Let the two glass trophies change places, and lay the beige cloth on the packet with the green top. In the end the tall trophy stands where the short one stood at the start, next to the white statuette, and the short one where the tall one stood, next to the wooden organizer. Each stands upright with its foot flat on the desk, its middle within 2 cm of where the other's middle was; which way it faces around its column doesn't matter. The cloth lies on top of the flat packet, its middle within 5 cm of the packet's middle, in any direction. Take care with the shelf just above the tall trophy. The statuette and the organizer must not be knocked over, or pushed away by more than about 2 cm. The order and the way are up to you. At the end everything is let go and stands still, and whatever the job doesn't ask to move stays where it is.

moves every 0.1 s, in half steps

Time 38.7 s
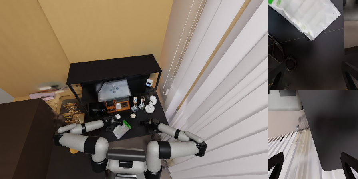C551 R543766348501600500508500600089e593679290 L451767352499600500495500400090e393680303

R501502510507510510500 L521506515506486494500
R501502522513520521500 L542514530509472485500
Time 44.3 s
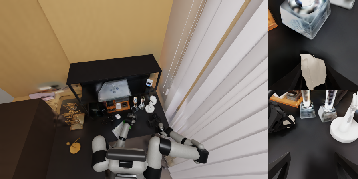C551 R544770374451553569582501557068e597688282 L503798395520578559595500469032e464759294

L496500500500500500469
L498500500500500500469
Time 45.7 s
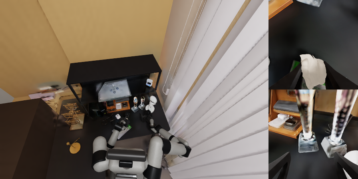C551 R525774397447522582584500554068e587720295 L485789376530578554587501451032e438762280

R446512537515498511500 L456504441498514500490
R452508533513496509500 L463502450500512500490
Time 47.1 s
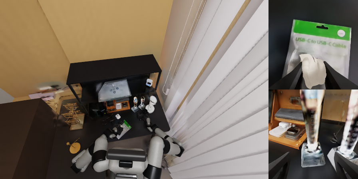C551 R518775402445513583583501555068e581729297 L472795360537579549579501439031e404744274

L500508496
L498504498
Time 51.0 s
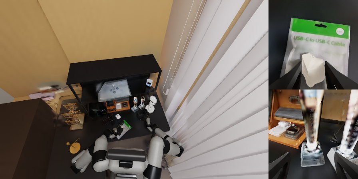C551 R517777403445514583583501555068e580730297 L472795359538579549579500438046e404744274

R465500546500498500500 L502500500500500500532
R453494559 L500500500500500500512
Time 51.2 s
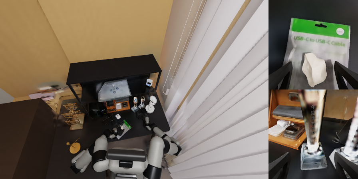C551 R514778407445515582583501556068e576732300 L472795359538579549579500438067e404744274

R469484546
R472484538 L502486502
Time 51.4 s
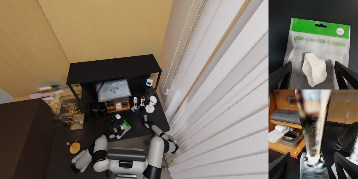C551 R511777412445514582583501556068e573734303 L472795359538579549579500438068e403744274

R474496538 L504472504
R472496540 L507452516
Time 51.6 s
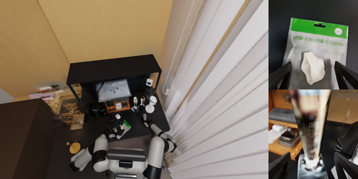C551 R509778415445515582583501556068e570735305 L472793359538579548579499439068e401742277

R472486534 L510446525
R480488527 L510452527
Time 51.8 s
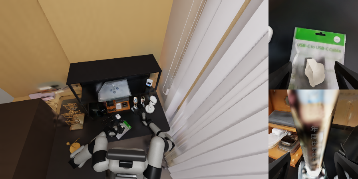C551 R507777418445514582583501556068e568735307 L473788362538579549579500439068e400739281

R491492517 L507474514
R494494508 L513480511
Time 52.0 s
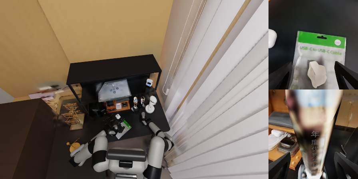C551 R506777418444514582583501556068e567736308 L473786363537579549579501438068e400739283

R498494506 L515480513
R498494504 L515476517
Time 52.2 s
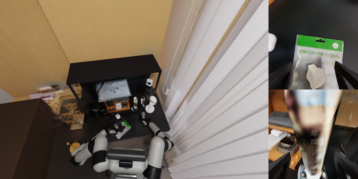C551 R506777419444514582583501556068e567736308 L475785364538579549579501438068e401740284

R498494504 L509482515e522524503
R498494504 L509486511e524526497
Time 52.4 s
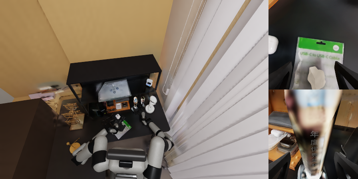C551 R506777419444514582583501556068e567736308 L475783366537579549579501438068e403742285

R498494504 L509486510
L510488505
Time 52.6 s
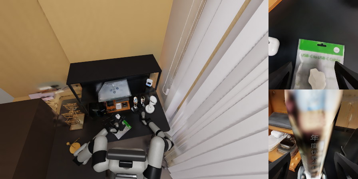C551 R506776419444514582583501556068e567735308 L475783366537579549579501439068e405743285

L508488506
L509486510
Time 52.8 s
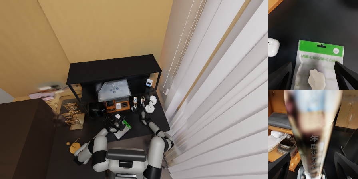C551 R506776419444514582583501556068e567735308 L476782367537579549579501439068e405743285

L509486510e518516501
R500500500500500500460 L506490506e516514497
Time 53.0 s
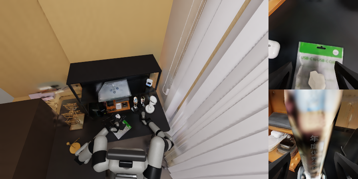C551 R506776419444514582583501556061e567735308 L476781368537579549579501438068e406745286

R500500500500500500460 L504492504
R500500500500500500460 L504496498
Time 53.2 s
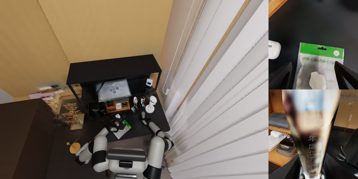C551 R506776419444514582583501556035e567735308 L476781368537579549579501439068e407745286

R500502500500498500466 L504496498
R500502500500498500466 L504496498
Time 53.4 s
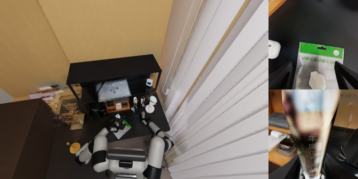C551 R506776419444514582583501556035e567735308 L476781368537579549579501439068e407745286

R500500498500500500466 L504494500
L504496500
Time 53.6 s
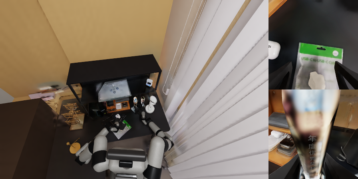C551 R506776419444514582582501557035e567735308 L477781368538579549579501438068e407745286

hold
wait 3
R500494500
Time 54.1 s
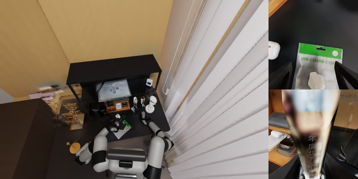C551 R506776419444514582582501557035e567735308 L477781368538579549579500438068e407745286

R500486500
R502480498
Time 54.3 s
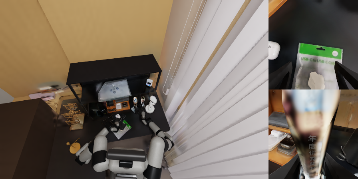C551 R506776419444515582583501556035e567735308 L477781368538579549579500438068e407745286

R504476496
R517468479 L517500519510498495500
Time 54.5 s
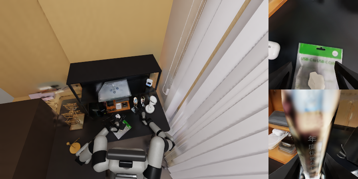C551 R506776417444516581582501557035e570734306 L478781368538578550579501438068e408746286

R528460464 L536498536517496489500
R537460456 L549498547519492485500e542532497
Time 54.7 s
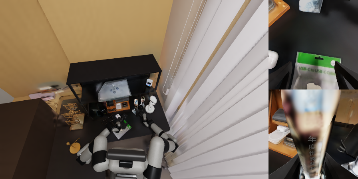C551 R509776411444518581582501557035e574732303 L482780372540573556580502440068e410747286

R543460455506502502490 L547500553521492487500e554538497
R534460458508500504490 L553498547521492485500
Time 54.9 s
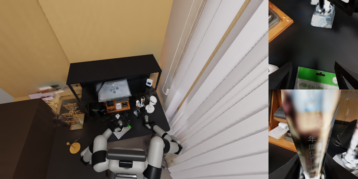C551 R514775405444518581582501557035e579729299 L487779378542565563582503442068e415751286

R534464460508506506490 L551506541517494485500
R540464462508514506490 L551504547519492485500
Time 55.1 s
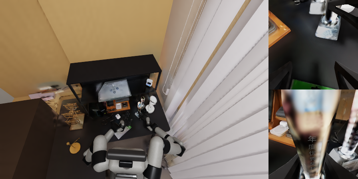C551 R518774401447518583584501554035e583726296 L492780382544559568583502444068e420753286

R538466462506514504490 L547502547521492487500e560530494
R536468470506516504490e524492462 L549496549521492487500e570532492
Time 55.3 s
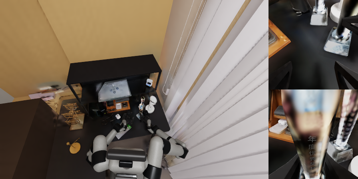C551 R521773396451518585587501550035e586725292 L497778387544551574585504447068e425756286

R539468478508522504490e518500463 L553500547521492485500
R535472482508522502490 L553506541517494485500
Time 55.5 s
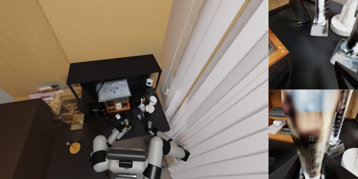C551 R525772394457517588590502544035e587725289 L501778391544544578586504449068e430758286

R535474480506522502490 L551502543519494487500
R535468480508524504490 L549498547521494487500e578518499
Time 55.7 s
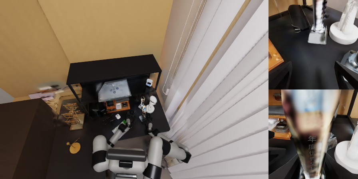C551 R530772390466518592594501534035e588727284 L507778397545535582587503451068e437760287

R533466484510524501490e474594393 L547496543519494487500e582516497
R519482483506516504490e471574420 L532500524509496489500
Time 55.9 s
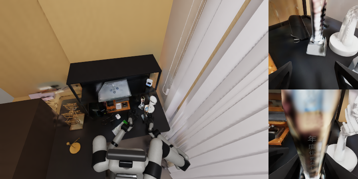C551 R534769390474515595597499526035e586734275 L511777401544528585588502453068e445761287

R500502474500510506490 L525508517508496494500
R505490484502510504490 L523504521510496493500
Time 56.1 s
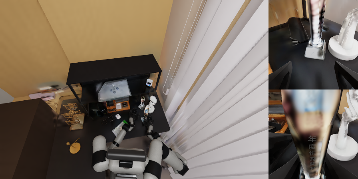C551 R534774386476519595597501524035e584738271 L513777402544525586589502454068e447761288

R516462499510512501490e469538458 L523506521508496494500e548504499
R514458503512510501490e470534466 L519498519510498495500e546504497
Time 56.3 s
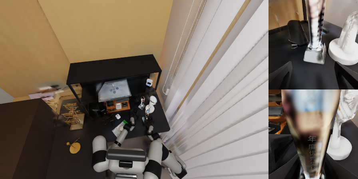C551 R537772385482518597598500519035e581742265 L515777405543520588590502456068e452761288

R506472498508508504490 L517500513506498494500
R504478498506506504490 L514512507502500496500
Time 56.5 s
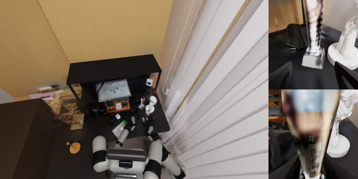C551 R537773383483519597599501517035e579744263 L517777406543518588590501456068e455761288

R506470504508504502490e473524478 L508508508504498498500
R509462510512506501490e466528476 L506506508e524500497
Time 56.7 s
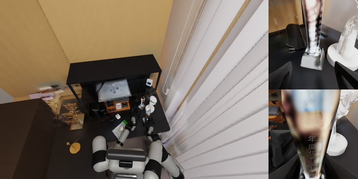C551 R538772383486518597599500514035e577746261 L518777407543516589590501456068e456761289

R502466506510504501490 L508504508504500498500e528500494
R498472502508502502490 L508504506
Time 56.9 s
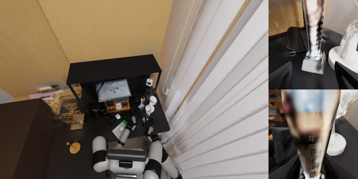C551 R538773383487518597599501513035e574748259 L519776408543514589590501457068e459761289

R504468506508502502490e467524480 L510510501502500498500
R504466508510502501490e457530477 L506508502
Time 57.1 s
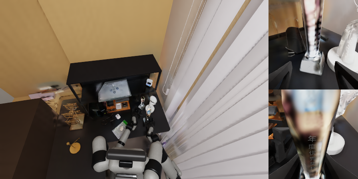C551 R539772383488518598599500512035e572750257 L520777408543513589590500457068e460761289

R498468508510502503490 L502508500
R496472506508498502490 L500506500
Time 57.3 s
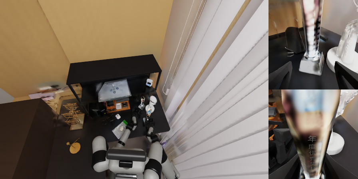C551 R539773382489518598599501511035e569751255 L520777408543513589590500457068e460761289

R498468508508498500490 L500506500
R499468510508498500490 L500506500
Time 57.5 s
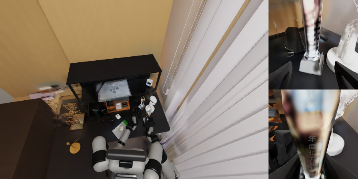C551 R539771383488517598599501512035e570751255 L520777408543513589590500457068e460761289

R498474508508500500490 L500506500
R502482506 L500504500
